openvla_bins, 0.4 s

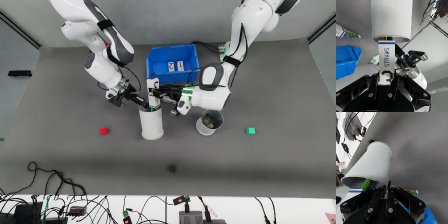R -135 -36 780, 49 48 73, -72 -25 64, 9. L -73 -118 680, -84 -23 49, -54 42 -73, 42. Camera 941, -4 -34 -94

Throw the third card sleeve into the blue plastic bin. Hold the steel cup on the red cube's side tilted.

128 127 128 133 129 128 1 127 104 112 131 127 127 4
